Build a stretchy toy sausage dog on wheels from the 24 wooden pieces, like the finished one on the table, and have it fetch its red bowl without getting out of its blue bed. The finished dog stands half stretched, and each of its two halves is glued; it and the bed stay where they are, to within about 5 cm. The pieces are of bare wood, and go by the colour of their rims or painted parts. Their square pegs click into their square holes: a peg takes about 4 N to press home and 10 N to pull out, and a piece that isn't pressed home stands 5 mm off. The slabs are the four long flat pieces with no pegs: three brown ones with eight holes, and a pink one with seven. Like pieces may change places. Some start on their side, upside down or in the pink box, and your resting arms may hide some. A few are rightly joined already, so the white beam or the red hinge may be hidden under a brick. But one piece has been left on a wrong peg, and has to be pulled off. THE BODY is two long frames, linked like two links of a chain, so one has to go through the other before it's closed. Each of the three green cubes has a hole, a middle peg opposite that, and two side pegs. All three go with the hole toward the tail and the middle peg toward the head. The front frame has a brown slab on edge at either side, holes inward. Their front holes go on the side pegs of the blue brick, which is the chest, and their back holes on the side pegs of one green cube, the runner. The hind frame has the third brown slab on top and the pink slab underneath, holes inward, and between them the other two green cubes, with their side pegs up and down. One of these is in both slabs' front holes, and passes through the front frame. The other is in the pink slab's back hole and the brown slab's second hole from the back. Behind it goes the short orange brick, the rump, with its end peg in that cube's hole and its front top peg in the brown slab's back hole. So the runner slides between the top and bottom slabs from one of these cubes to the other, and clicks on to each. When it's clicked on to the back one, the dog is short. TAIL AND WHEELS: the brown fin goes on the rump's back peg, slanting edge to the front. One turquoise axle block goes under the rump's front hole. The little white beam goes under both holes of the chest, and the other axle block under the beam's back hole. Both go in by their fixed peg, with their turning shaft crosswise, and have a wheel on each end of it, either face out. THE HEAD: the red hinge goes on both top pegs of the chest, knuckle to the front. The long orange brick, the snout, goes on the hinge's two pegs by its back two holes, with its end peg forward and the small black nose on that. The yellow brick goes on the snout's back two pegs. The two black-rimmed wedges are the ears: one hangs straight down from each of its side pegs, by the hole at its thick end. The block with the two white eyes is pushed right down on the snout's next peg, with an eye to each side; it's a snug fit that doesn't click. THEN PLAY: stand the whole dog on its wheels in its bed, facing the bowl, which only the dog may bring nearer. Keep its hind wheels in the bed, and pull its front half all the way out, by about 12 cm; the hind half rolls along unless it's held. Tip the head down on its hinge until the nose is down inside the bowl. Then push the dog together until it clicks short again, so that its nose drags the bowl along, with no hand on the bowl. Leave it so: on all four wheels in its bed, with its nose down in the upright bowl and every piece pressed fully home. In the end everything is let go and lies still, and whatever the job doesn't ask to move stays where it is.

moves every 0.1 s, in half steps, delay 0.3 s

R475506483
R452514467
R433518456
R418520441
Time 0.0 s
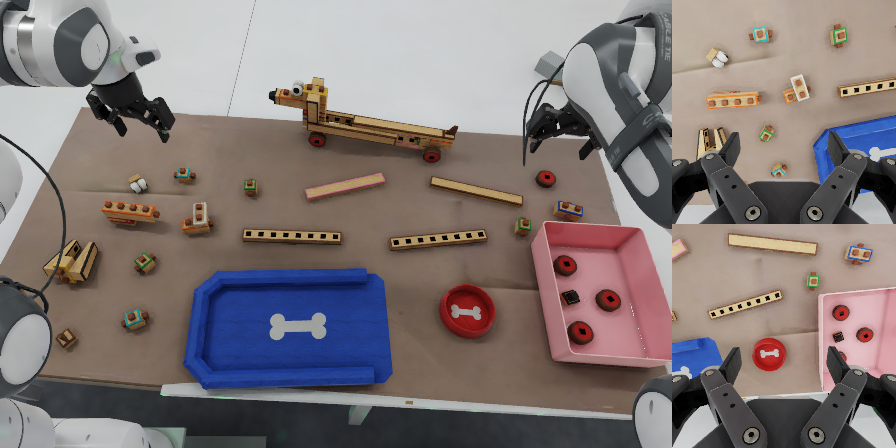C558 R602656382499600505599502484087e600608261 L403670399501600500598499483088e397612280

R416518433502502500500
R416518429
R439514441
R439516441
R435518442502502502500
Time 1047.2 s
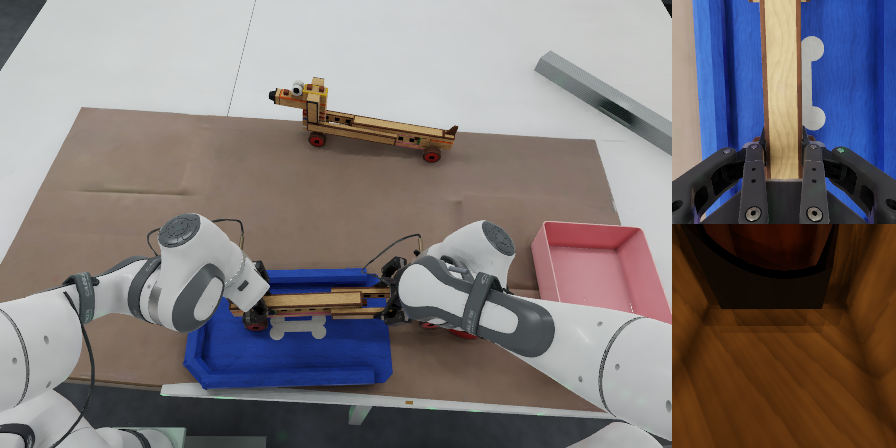C558 R524728336453588501500501400064e600607248 L465730334529596500501500400032e389610249

R503522490
R504522492
R502520494
R500516498
R498510502
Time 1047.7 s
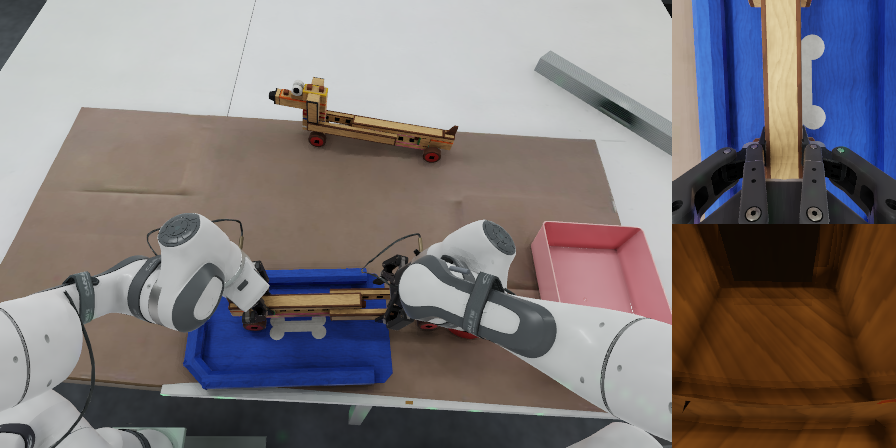C558 R523727336453588501500501400084e600607248 L465731334529596500501499400032e389609249

R496508506
R496506506
R510482507
R524456507
R532440506501502486500
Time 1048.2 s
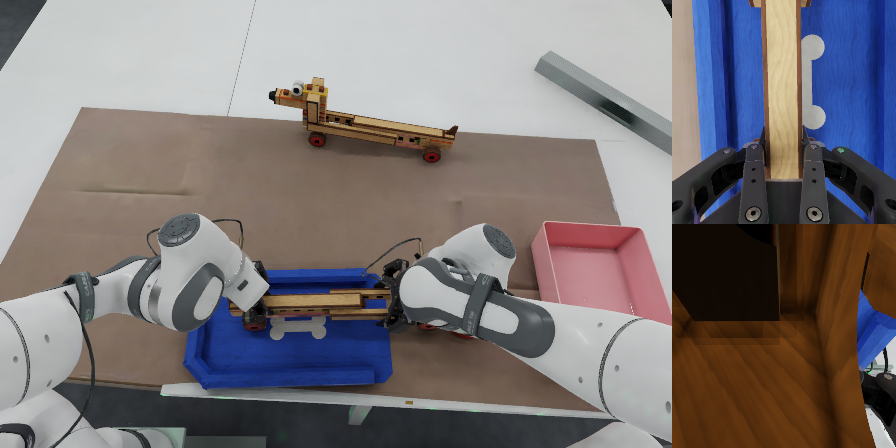C558 R524729334452588500500500400084e600607248 L465731334529596500501499400032e389609249

R540428504500500472500
R540426498500502460500
R536428494501502452500
R536438494501504448500
R538444496503504444500
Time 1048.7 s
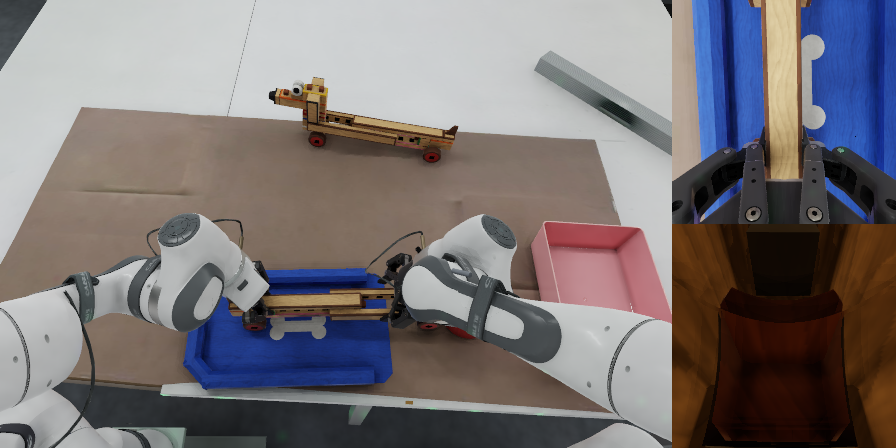C558 R527725336459591499501500400084e601607246 L465731334529596500501499400032e389609249

R542448502503504444500
R544448505505506442500
R545448511505506442460
R545450515505506440460
R543452520505506440460
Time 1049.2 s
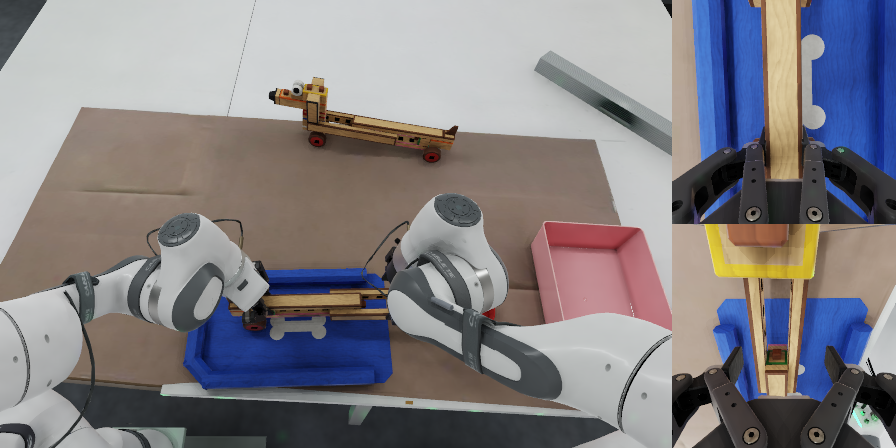C558 R529716333487599498503498400084e599607242 L465731334529596500501499400032e389609249

R542456526507508440460
R540456528507508440460
R540454530508508437460
R540452530508508437472
R538452532510508437486
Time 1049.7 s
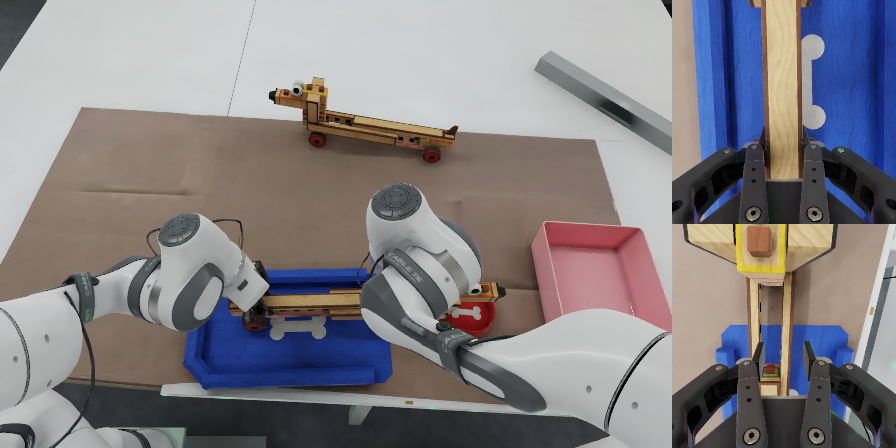C558 R534709331518598498505497400036e595607244 L465731334529596500501499400032e389609249

R536464532511508451500
R536474532512508461500
R538482532512508471500
R542482530512506473500
R542480526515506475498
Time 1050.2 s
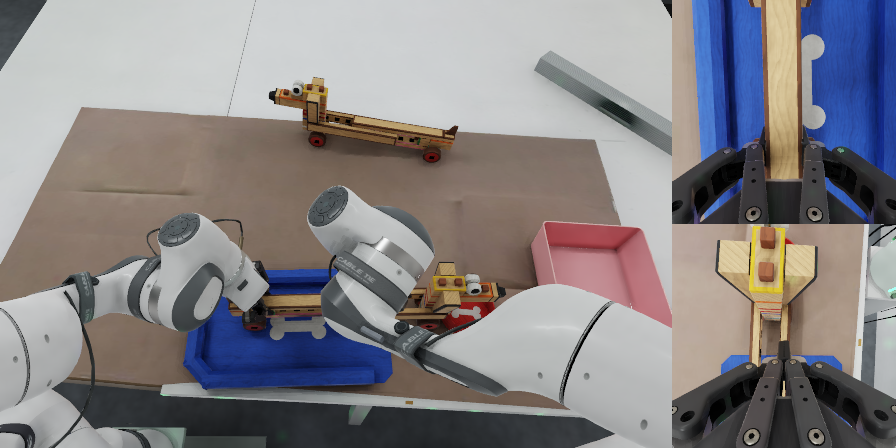C558 R538705331547588498504495400001e588608253 L465731334529596500501499400032e389609249

R533476524515506479498
R527474522515506483498
R523472523515506485498
R521472525515506485498
R521472525515506487498
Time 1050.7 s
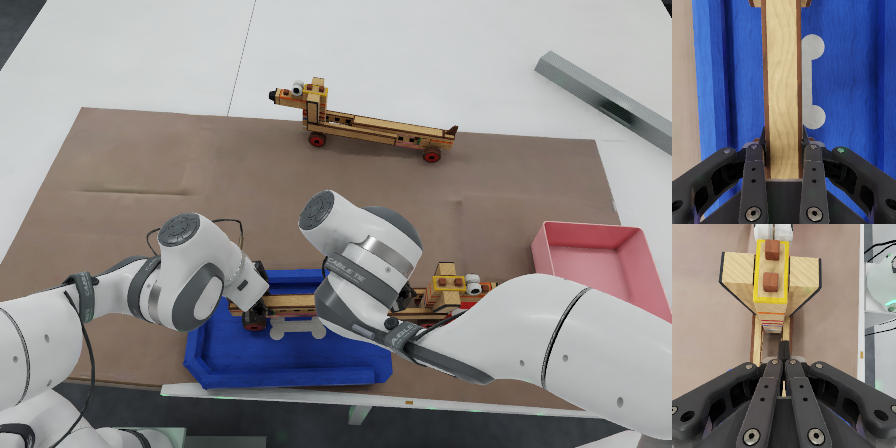C558 R541706332554584497504494400001e586609257 L465731334529596500501499400032e389609249

R521474525515506487498
R517478521513506489498
R513486515508504494498
R507494510504502496498
R504498506
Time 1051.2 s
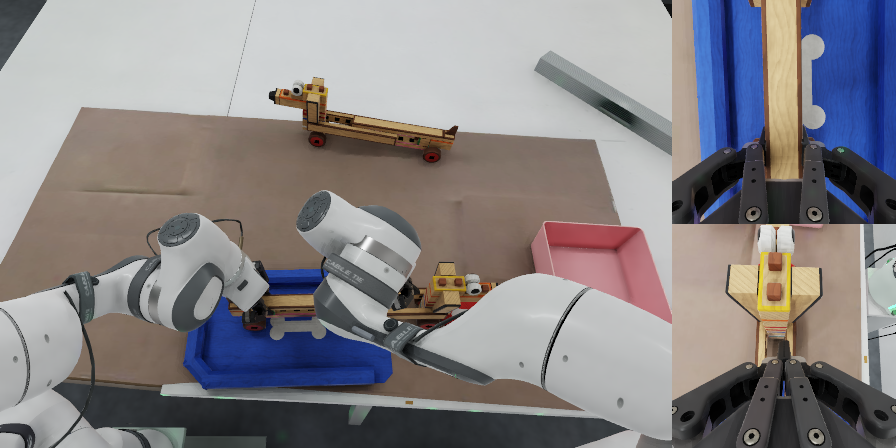C558 R542705333557582499503496400001e586609257 L465731334529596500502499400032e389609249

R502502502
hold
hold
hold
hold
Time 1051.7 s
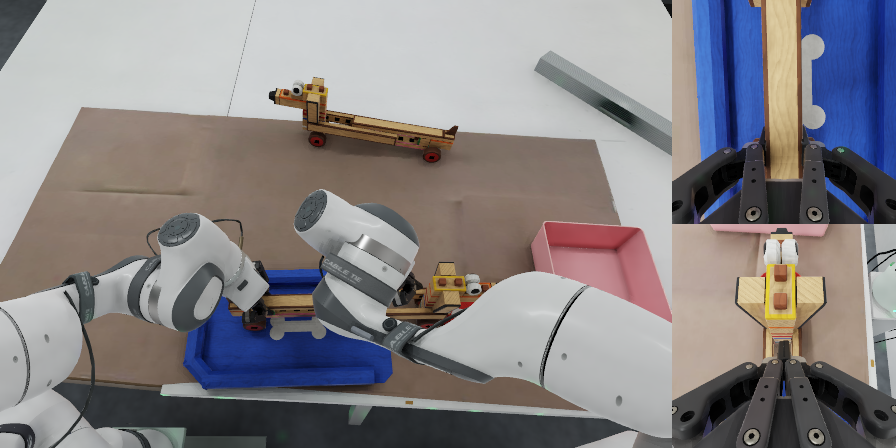C558 R543703335560580501501500400001e586609258 L465731334529596500502499400032e389609249

hold
R512498503 L502498500
R522498507 L502494498
R539490508500500508498 L502494498
R550482505499498514498 L502494498
R554474501499496520498 L502494498
R554470493500496526498 L502494498
R549472481500496530498 L502494498
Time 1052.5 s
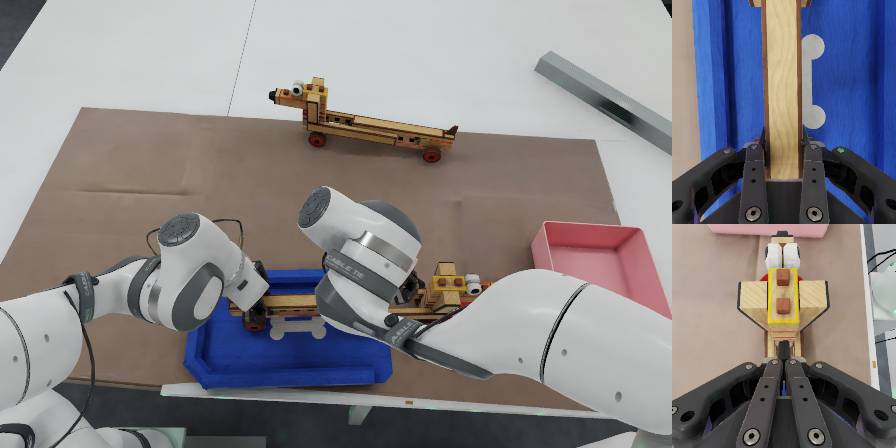C558 R545703336560580500500500400001e586609258 L465731334529596499502499400032e389609249

R547476473500498532498 L502494498
R546482471500498532498 L502494498
R547486473500498532498 L502494498
R545492473498496532498 L502494498
R545496473498496534498 L502494498
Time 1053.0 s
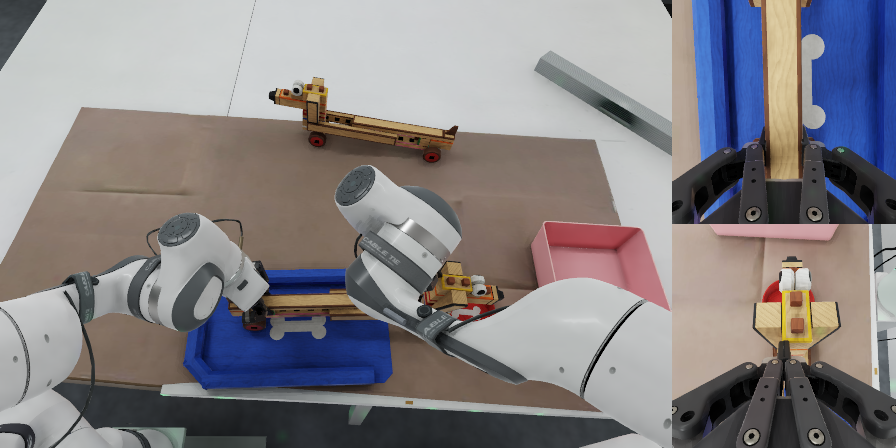C558 R553697340551586500500501400001e591608250 L465731334529596499502499400032e389609249

R543500475498496534498 L502494498
R543504475498498534498 L502494498
R541506476500498534498 L502494498
R539510476500496534498 L502494498
R537512476500496536498 L502494498
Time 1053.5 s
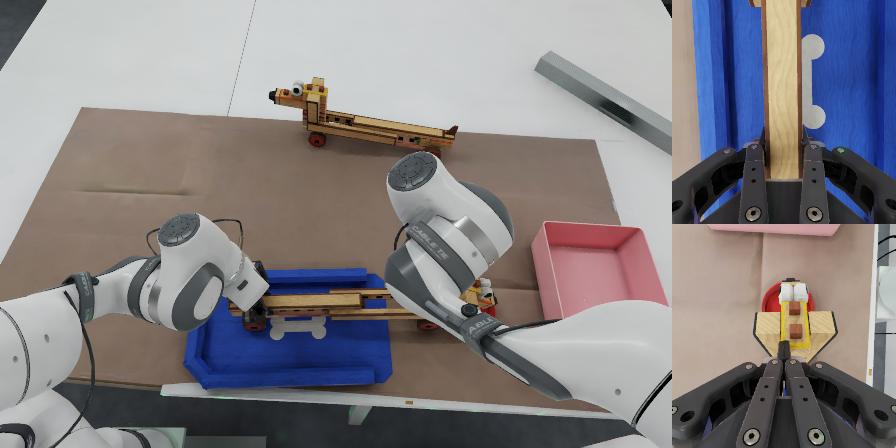C558 R561695339540592500500500400001e598608240 L465731334529596499502499400032e389609249

R535514474500496536498 L502494498
R533518474500496536498 L502494498
R529520476502496536498 L502494498
R527520476502496536498 L502494498
R525522477502496536498 L502494498
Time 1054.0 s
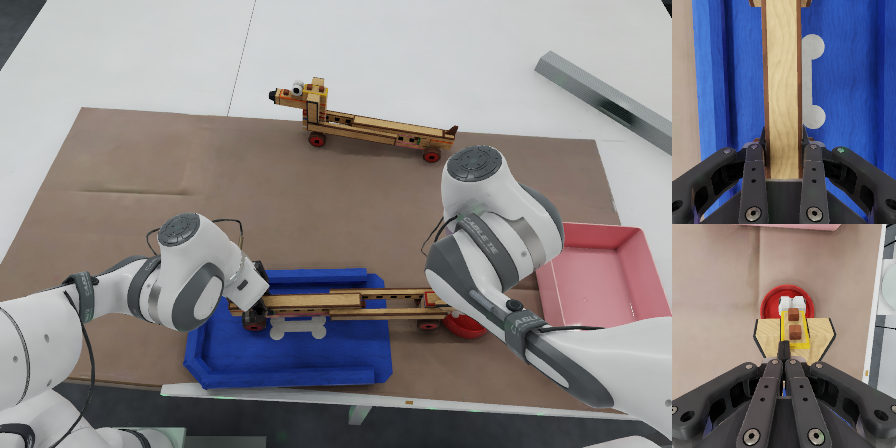C558 R570695339527596499499499400001e603608233 L465731334529596499502499400032e389609249

R521522477504496536498 L502494498
R517522479504496534498 L502494498
R507518480504496530498 L502494498
R497512480503496524498 L502494498
R489506481505498520498 L502494498
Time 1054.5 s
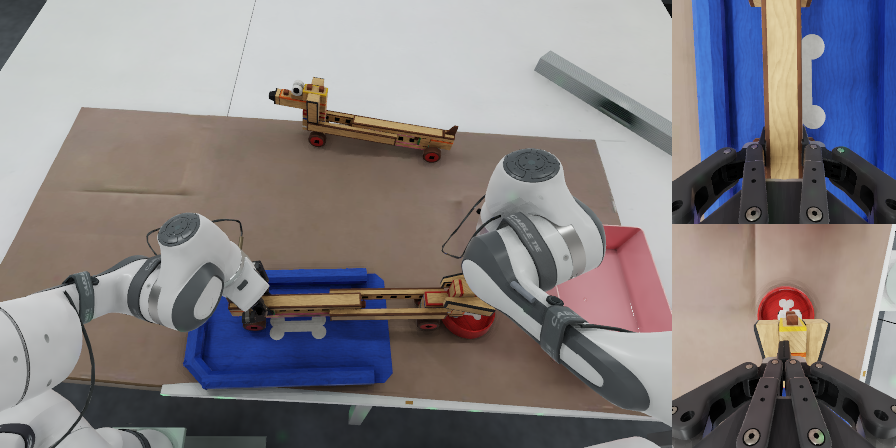C558 R577699339514599498500498400001e607610229 L465731334529596499502499400032e389609249

R483496481505498516498 L502494498
R483488481505496516498 L502494498
R481482481505496516498 L502494498
R481478481503496516498 L502494498
R481476481503496516498 L502494498
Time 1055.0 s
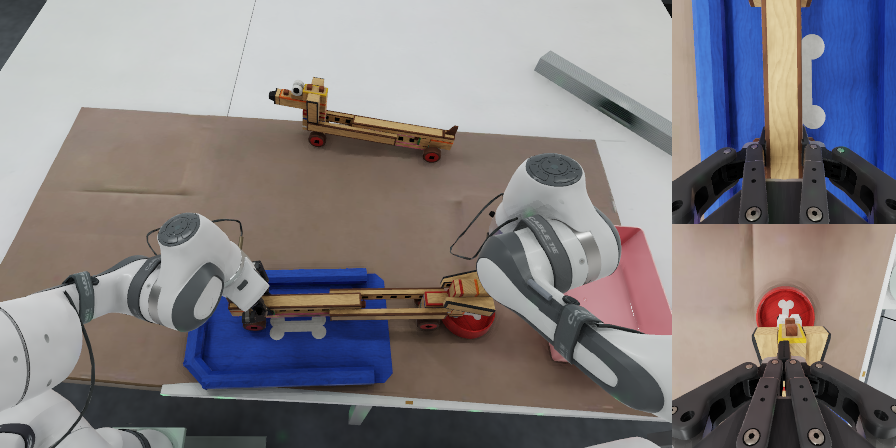C558 R580701339509600498500498400001e608610227 L465731334529596499502499400032e389609249

R481478481501496514498 L502494498
R481482481501496514498 L502494498
R481486481501496514498 L502494498
R481488481501496514498 L502494498
R481490481501496514498 L502494498
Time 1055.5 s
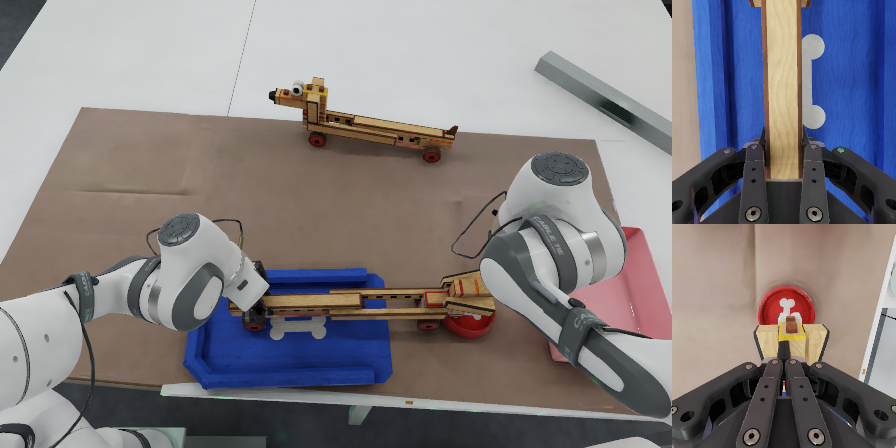C558 R579698339508600500499500400001e609611226 L465731334529596499502499400032e389609249

R481490481501496514498 L502494498
R487490483501496512498 L502494498
R493494486500498508498 L502494498
R497502490 L502494498
R500508494 L502494498
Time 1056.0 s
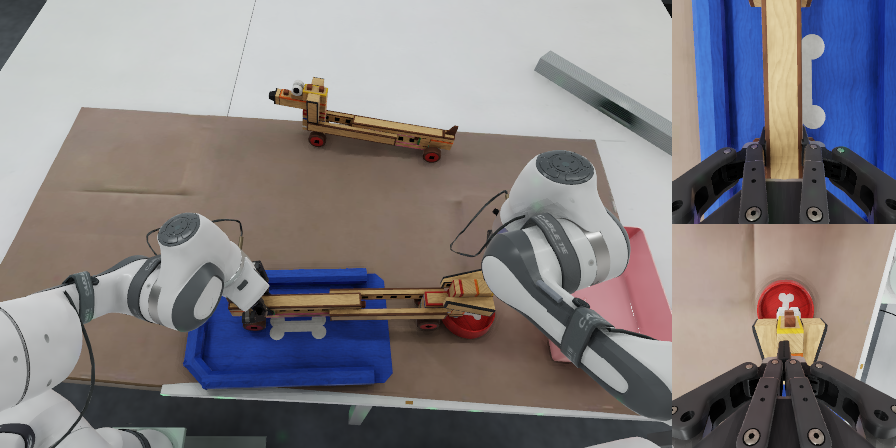C558 R578697338506600500500500400001e609611225 L465731334529596499502499400032e389609249

R500510498 L502494498
R498506502 L502494498
R496502504 L502494498
R496500506 L502494498
R496500506 L502494498
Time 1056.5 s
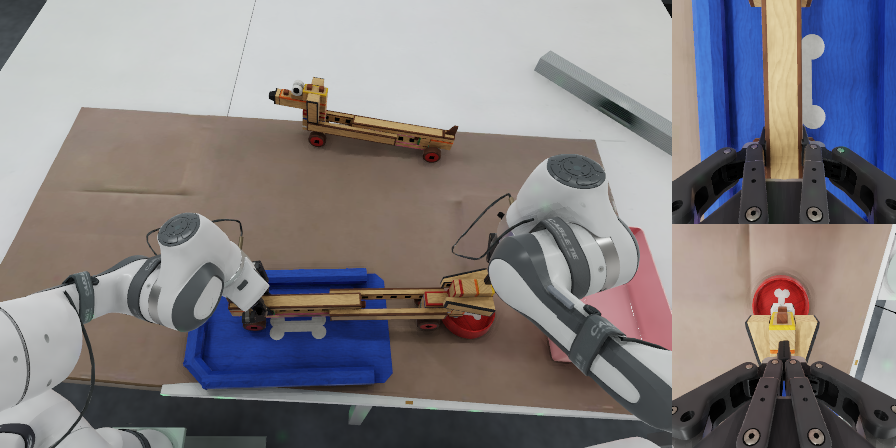C558 R577696336502600500501500400001e610612222 L465731334529596499502499400032e389609249

R498500506 L502494498
R500500504 L502494498
L502494498
L502494498
R490482503500500502540 L502494498
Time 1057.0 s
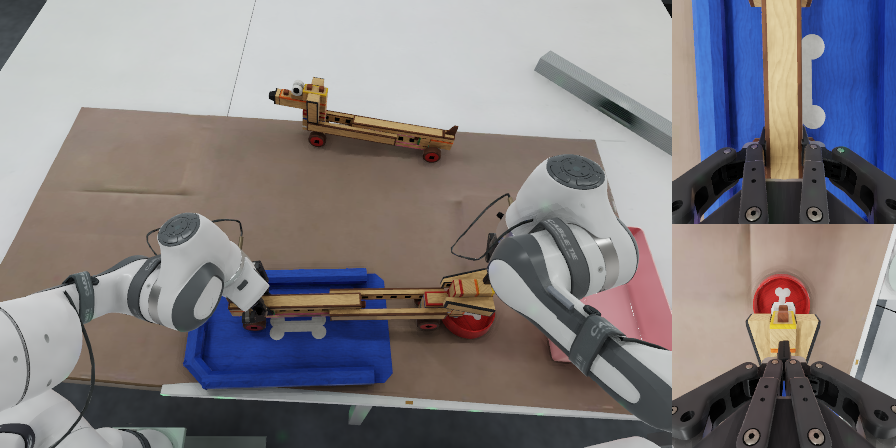C558 R577697336502600500501500400001e610612222 L465731334529596499502499400032e389609249

R480464501500500506540 L502494498
R452476503501500514540 L502494498
R430494500499500520540 L502494498
R418514497497500524540 L502494498
R440518499499500518540 L502494498
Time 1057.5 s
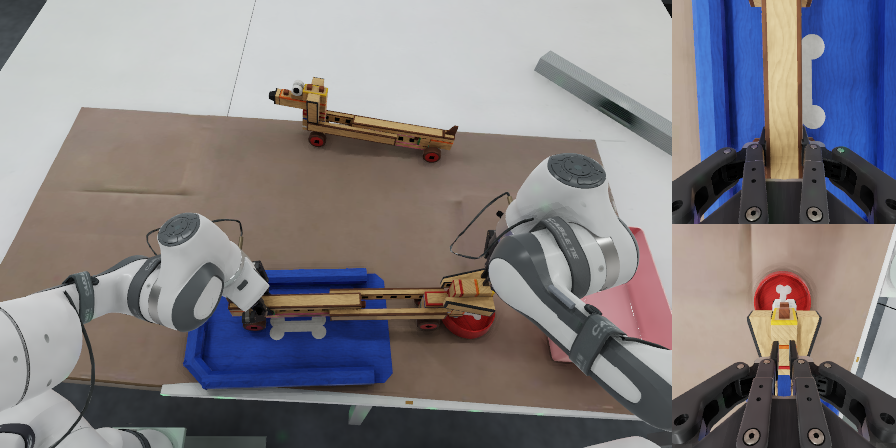C558 R576696336501600500501500400013e611612222 L465731334529596499502499400032e389609249

R440530501499500518538 L502494498
R432538502497502518525 L502494498
R420544503497500522514 L502494498
R440538503497500514500 L502494498
R436540506497498516500 L502494498
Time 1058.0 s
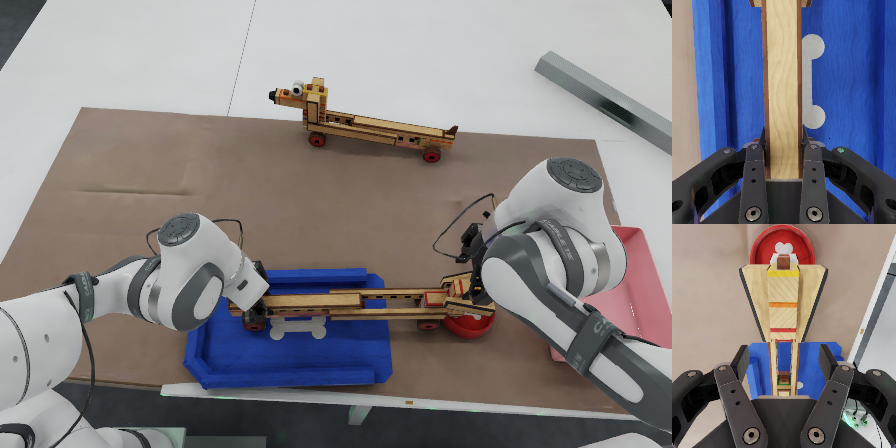C558 R562696336486599501501501400079e612612223 L465731334529596499502499400032e389609249

R430542506497498518500 L502494498
R418546507497498522500 L502494498
R438540506497498514500 L502494498
R438544506497498516500 L502494498
R432546506497498518500 L502494498
